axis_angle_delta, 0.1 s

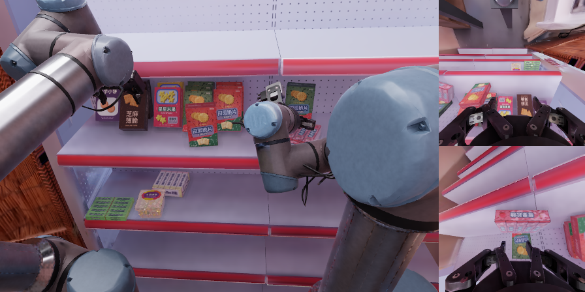R 477 -134 99, 82 -36 -44, 40 92 0, 52. L 377 333 206, 48 -1 -88, 2 100 -1, 87. Camera -344 -3 540, 83 10 -54, 9 -99 -4

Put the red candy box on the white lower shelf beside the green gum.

right position: 5.8 -2.4 -1.9; rotation: 0.31 0.94 0.12 3.1; gripper: 5.2
left gripper: 8.8
